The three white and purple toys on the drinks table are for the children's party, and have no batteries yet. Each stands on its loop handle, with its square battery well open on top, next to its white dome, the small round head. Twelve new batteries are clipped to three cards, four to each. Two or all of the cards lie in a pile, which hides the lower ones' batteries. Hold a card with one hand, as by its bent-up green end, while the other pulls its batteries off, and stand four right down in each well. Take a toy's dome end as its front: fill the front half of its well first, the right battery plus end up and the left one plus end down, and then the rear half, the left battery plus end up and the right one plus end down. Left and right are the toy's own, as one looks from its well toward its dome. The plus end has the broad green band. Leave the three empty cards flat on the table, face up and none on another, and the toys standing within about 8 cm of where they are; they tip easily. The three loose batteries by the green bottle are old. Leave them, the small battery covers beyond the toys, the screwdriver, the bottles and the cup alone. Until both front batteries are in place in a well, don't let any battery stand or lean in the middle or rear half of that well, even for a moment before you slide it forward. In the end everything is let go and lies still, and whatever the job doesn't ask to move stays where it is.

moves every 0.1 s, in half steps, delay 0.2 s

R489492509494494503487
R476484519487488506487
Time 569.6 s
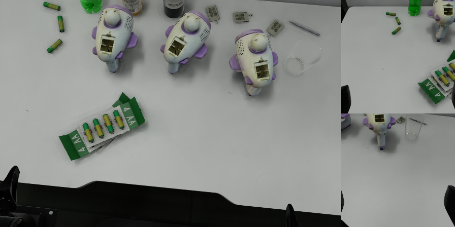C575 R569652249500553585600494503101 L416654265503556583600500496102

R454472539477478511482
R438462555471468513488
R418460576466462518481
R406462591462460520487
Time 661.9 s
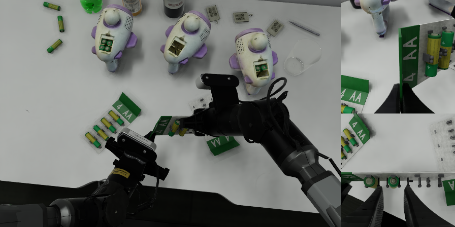C575 R514676293458589517591540514020 L491683288533560573588509453001

R484534500
R488528497
R490522497
R494512499
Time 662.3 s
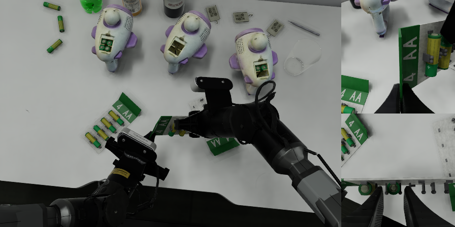C575 R512681293458589517591540512020 L491683288533560573588509453001

R498506500
hold
hold
hold
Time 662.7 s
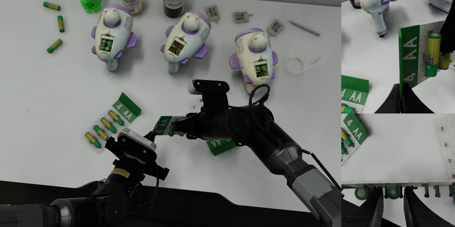C575 R511683293458589517591540512020 L491683288533560573588509453001

R500500500500498500480
R500500500500498500480
R500500500500500500488
R500500500500500500488
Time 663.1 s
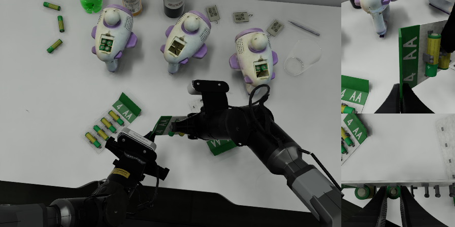C575 R511683293458589517591540513013 L491683288533560573588509453001

R502500500500500500488
R504498496
R505496489
R506494483
R507490477
R515470474 L498496502
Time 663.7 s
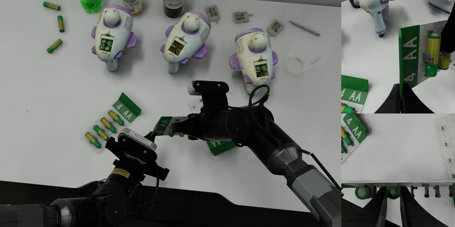C575 R511683292458589517591540513013 L491684287533560573587509452001

R521452471 L496498502
R539426490509500493490 L496498502
R556410512521502486490
R580410551534506476490
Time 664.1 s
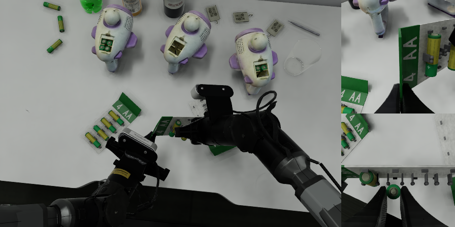C575 R513680289458589517590540514013 L491683287533560573587510452001

R595416578539508471490
R609438592541508471490
R614456598539506471490
R616476602537504474490
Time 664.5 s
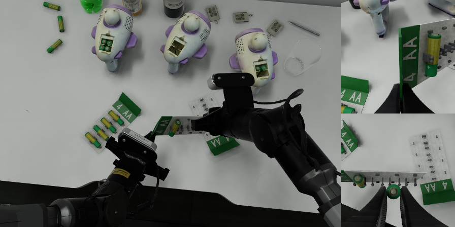C575 R524668296468590531595527518013 L491683287533560573587510452001

R614486606538502476490
R603502597532502478490
R592512588526502483490
R572512568519500488490
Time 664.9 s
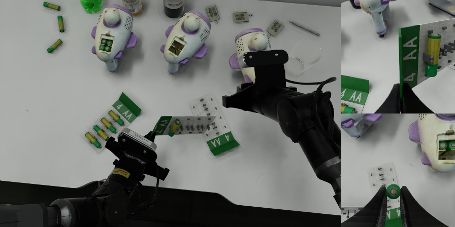C575 R542666311481586547598511518013 L491684287533560573588510453001

R556512554513500492490
R534502532508500497490
R516492520506500499490
R506486513506500499490
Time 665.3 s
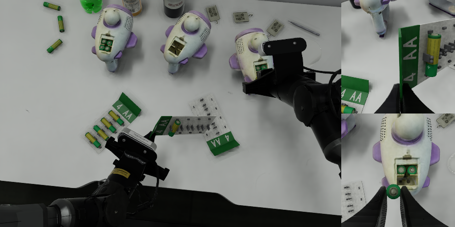C575 R553671320487583554598503519013 L491684287533560573588510453001

R503486512506502499490
R503486512
R503486510
R503490508
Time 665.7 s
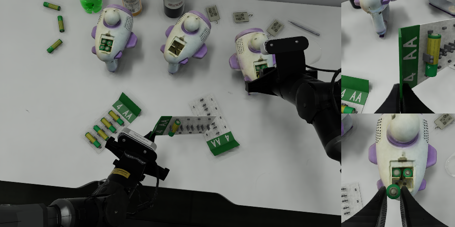C575 R554671321487583554598503520013 L491684287533560573588510453001

R503494506
R502496504
R502496502
hold
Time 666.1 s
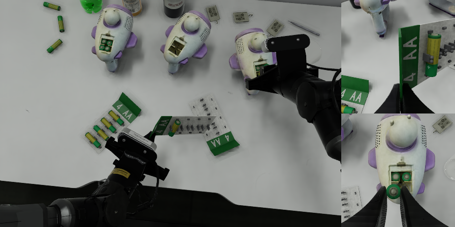C575 R554670323487582556598503519013 L491684287533560573588510453001

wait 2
R498502502500500500504
R495504507
R495512507
R496522504
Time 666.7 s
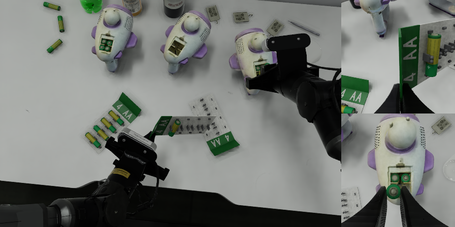C575 R555669323487582556598503519013 L491684287533560573588510453001

R498526502
R498528498
R497530494
R497528492
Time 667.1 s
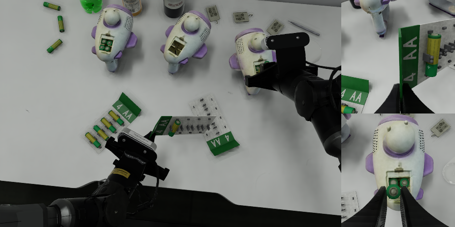C575 R555671325488581557598502518013 L491684287533560573588510453001

R497524490
R497522488
R497520488
R497518488
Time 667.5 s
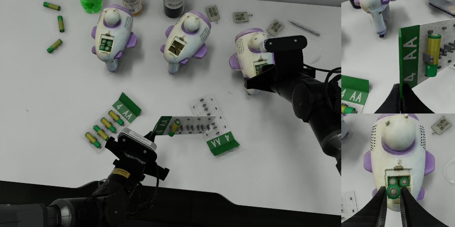C575 R555674324488581557598502518013 L491684288533560573588510453001

R497522490
R497526492
R495534492
R495540492
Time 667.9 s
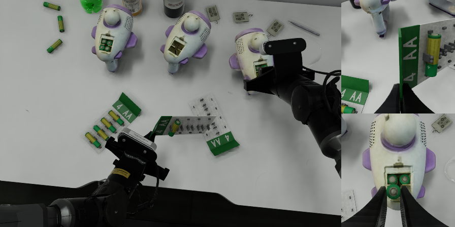C575 R555675324488581558598502518013 L491684288533560573588510453001

R495532492
R495522492
R497514492
R497512492
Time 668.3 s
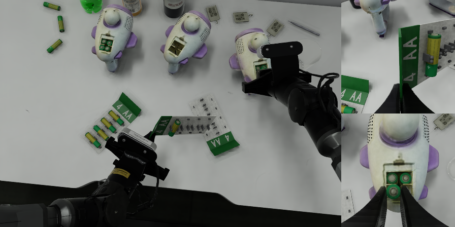C575 R555679324488581557598502518013 L491684288533560573588510453001

R495512492
R495512492
R497510492
R499508494
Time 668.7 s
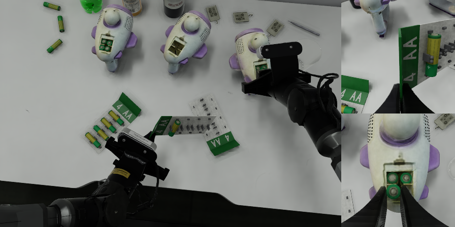C575 R555679324488581557598502518013 L491684288533560573588510453001

R499506494
R500506496
R500504496
hold
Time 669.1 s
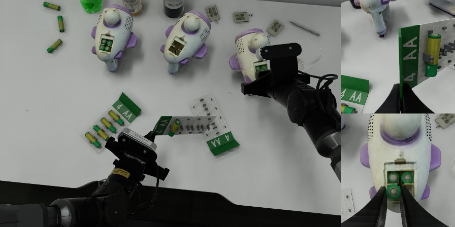C575 R555680324487581557598502518013 L491684288533560573588510453001

hold
hold
R500500498498500500514
R500500498498500500506
hold
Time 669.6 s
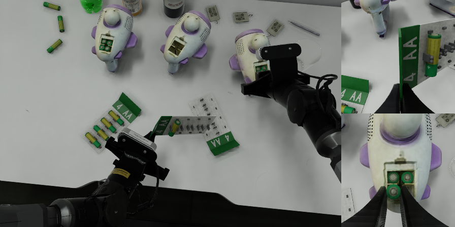C575 R555680323487581557598502518015 L491684288533560573588510453001

hold
R500498504
R500496504
R500496504
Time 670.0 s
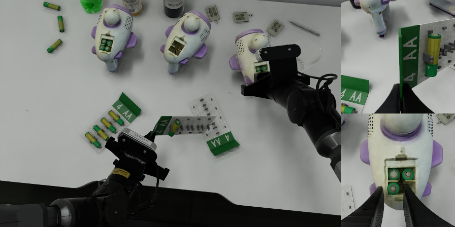C575 R555680323487582556598503518019 L491684288533560573588510453001

R498482498
R495466492
R477444476496498504500
R460424466493498509500
R426422448486498516500
R402430432476498521500
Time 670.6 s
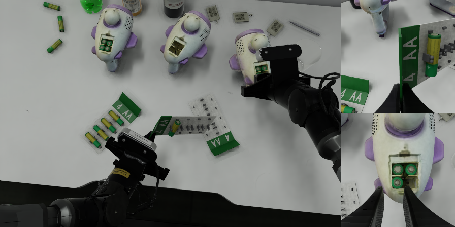C575 R553677320486584553598504519019 L491684288533560573588510453001

R385450422470498523500
R376464417467498526500
R372482418467498528500
R370492420467498530500
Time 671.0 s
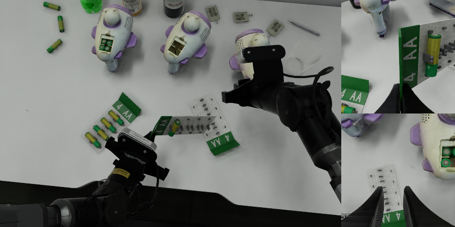C575 R537668310477588541597516520019 L491684288533560573588510453001

R381506429469500528500
R394520437470500523500
R422532452478500517500
R444536464485500510500
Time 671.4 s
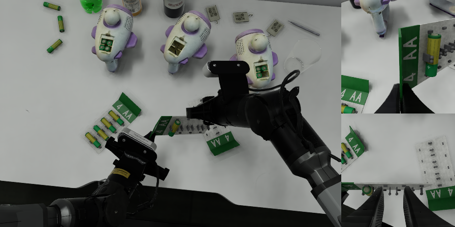C575 R517668297463590524593534517019 L491684288533560573588510453001

R470526481492502505500
R485514494
R494504501
hold
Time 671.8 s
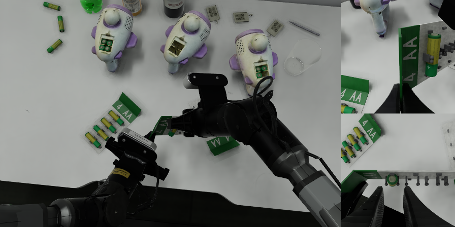C575 R509673292458589516591540514019 L491684288533560573588510453001

hold
hold
R494514503
R487526506
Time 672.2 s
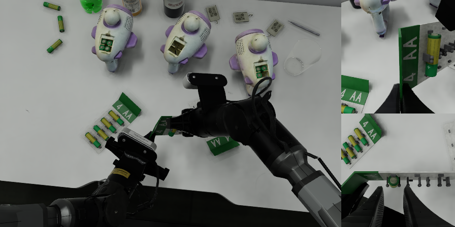C575 R508673292458589517591540514019 L491684288533560573588510453001

R484534504
R484536500
R488528497
R490522497
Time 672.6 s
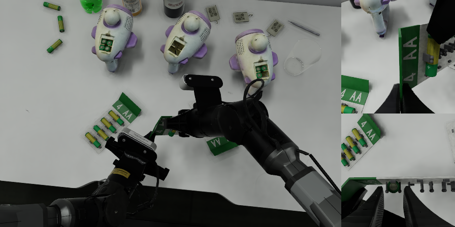C575 R506677292458589517591540512019 L491684288533560573588510453001

R494512499
R496506500
R498500500
hold
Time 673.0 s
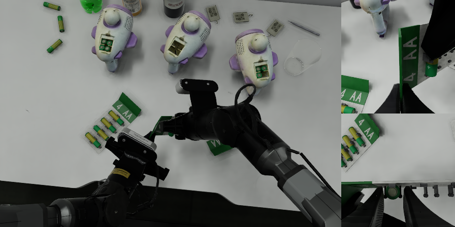C575 R505680292458589517591541512019 L491684288533560573588510453001

hold
R500500500502498500481
R500500500502498500481
R500500500502498500488
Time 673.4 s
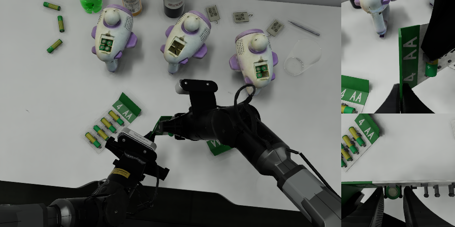C575 R505681292458589517591541512016 L491684288533560573588510453001

R500500500500500500488
R502500500500500500488
R503498494
R505496489
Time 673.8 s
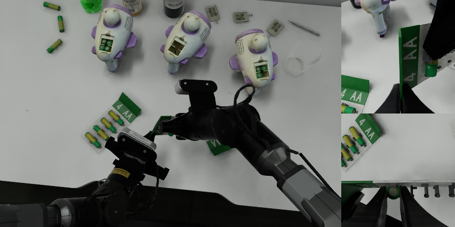C575 R504681292458589517591540513012 L491684288533560573588510453001

R506494483
R509492475
R519470472
R527448471
R552422494511502489490 L487494508493502495499
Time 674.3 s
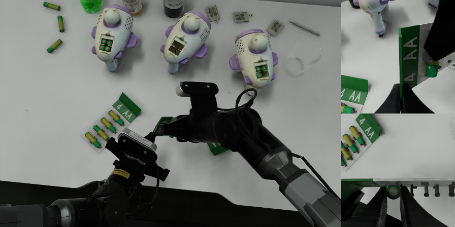C575 R505680291457589518590541513012 L491683287533560573587510452001

R575406520524504479490 L475490511487504489499
R603410559537508474490 L441492515476504487499
R622422583541508469490 L417500513470504485499
R635448594539508469490 L391510512468500485499
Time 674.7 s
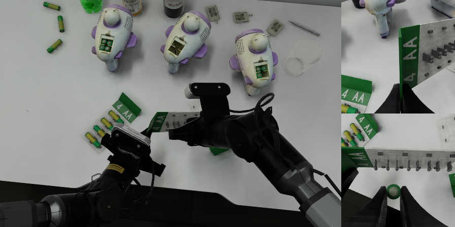C575 R512670289463590523593534517012 L488681290535561571588504453001

R640466597537506470490 L380518509468496485499
R640486599535506472490 L374526504468488487499
R636496602536504476490 L373530498470484487499
R625514593530502479490 L373534494470476485499
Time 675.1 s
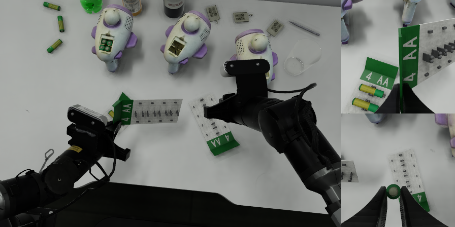C575 R533664303478588541597516517012 L469681294537568563591486461001

R616532582522502481490 L374536490468470483499
R591534560513500487490 L382538489468466483499
R570530547507500493490 L392538486466464482499
R539518526 L404540487463464476499
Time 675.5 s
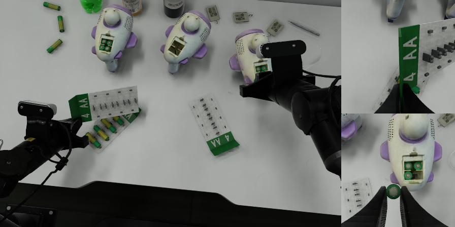C575 R552667318488583555598502518012 L445685296531574559595473483001

R520506514 L414540487463466472499
R509498507 L426542490460470466499
R507496505 L435538497464474462499
R507496505 L446540502465478456499
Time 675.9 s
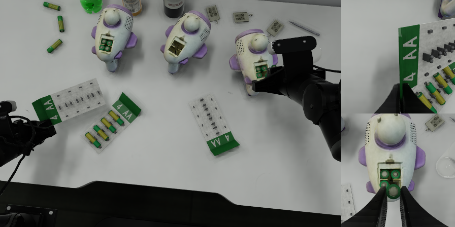C575 R558670322489582556598500519012 L426691295527581552591461514001

R506498503 L452544501466482451499
R504496504 L464544502470488451499
R502496504 L474544501474494451499
R502498502 L490540499481500458499
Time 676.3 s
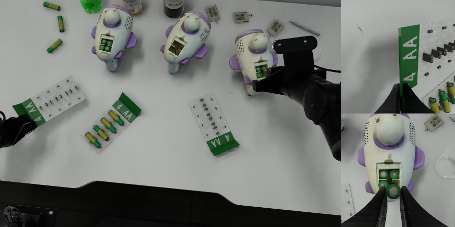C575 R559670322489582556598500518012 L415699296537584540576447539001

L500536498486502463499
L508532497491504477499
L512532499496506484499
L514526498501506492499
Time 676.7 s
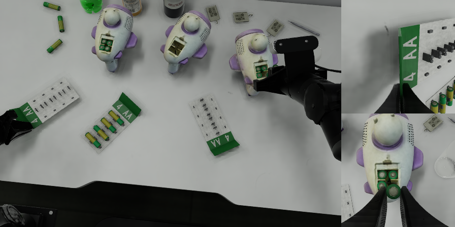C575 R559670322489582556598500518013 L411706296552579533562439549001

L512522501503504494499
L508516503504502496499
L508514499
L510508499
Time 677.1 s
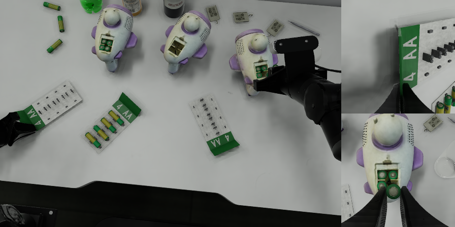C575 R559670322489582556598501518013 L411710296555578531561437549001

L510504499
L510502497499502494499
L512502497499502494499
L512502497
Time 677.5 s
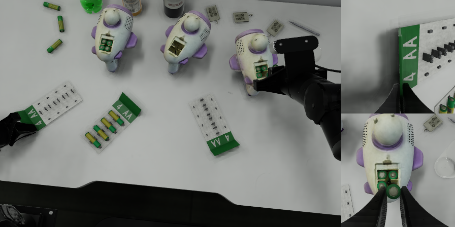C575 R559670322489582556598501518013 L411712296555578532561437549001

L510500499
L510500499
L508500499
L506498499
L504498500
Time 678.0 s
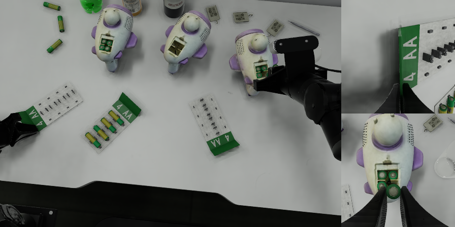C575 R559670322489582556598501518013 L412712296556577531560437549001

hold
hold
hold
hold
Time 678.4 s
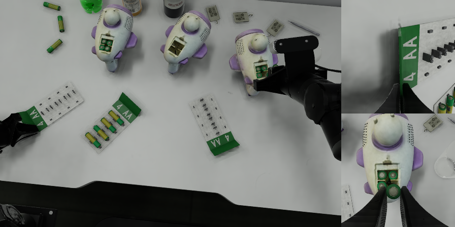C575 R559670322489582556598501518013 L412712296556576531560436549001

hold
R497502508500500500504 L500500500500502500514
R496504515 L500500500502502500509
R495506513 L498496498502500500505
R497510506 L496494496
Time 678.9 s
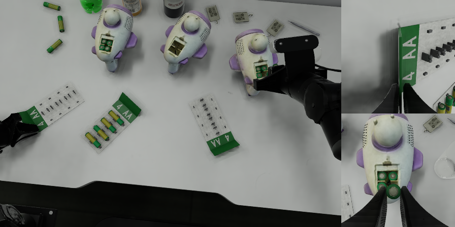C575 R559670323489582557598501518013 L412712296557576531560436548008

R496514500 L487484493
R496516498 L481476488
R498522496 L470462483
R497528494 L464452480
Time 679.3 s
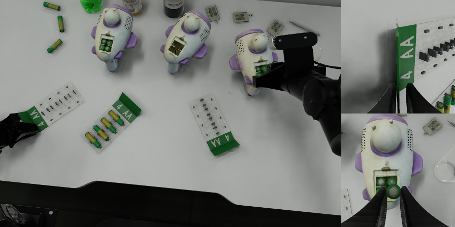C575 R559670325489581557598500518013 L412711295557575532559435548010

R495530492 L472456487500504514500
R493528491 L483464492501510524500
R495524489 L498470500504518536500
R495520489 L506474503505526544500
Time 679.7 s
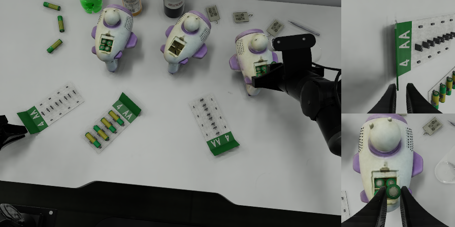C575 R559673325490581558598500517013 L408704293556577531562436546010

R494522485 L517480508507530547500
R494524483 L525482509507534547500
R496530480494500499500 L534484512511534547500
R496538480492500499500 L536484516513536547500
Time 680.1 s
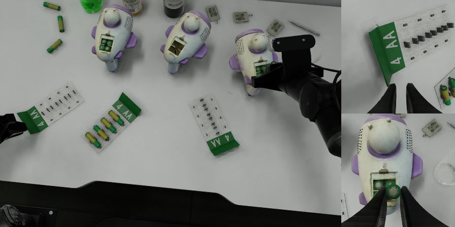C575 R559673326490580559599500517013 L410699294543586527581450531010

R494546481492498499500 L543486521519536544500
R494554481490496499500 L545486525523538542500
R494552479488496497500 L554486532528538537500
R495552476486496498500 L559486538532538535500
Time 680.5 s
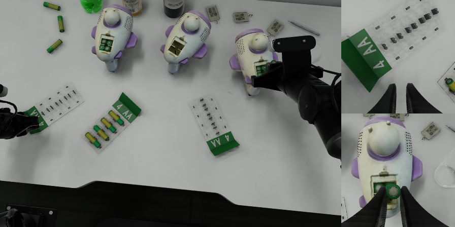C575 R559673326490578562599500516013 L418697296528593524595469506010

R495552474484498498500 L571486544538538530500
R495550474484498498500 L580484547541538526500
R495550472484496498500 L593484554546538517500
R495550472482496498500 L605486561549536509500
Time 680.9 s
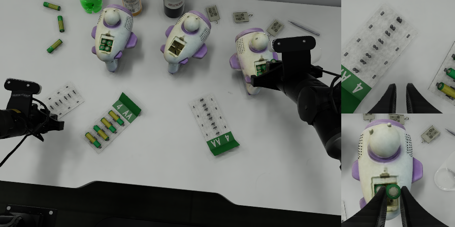C575 R559673327490576564599500515013 L430696301519593532597488478010

R495548474484496498500 L607492560546532499500
R495548474484496498500 L607496558543528491500
R495548472482496498500 L584498547534518484500
R497548472482496498500 L569498539528512477500
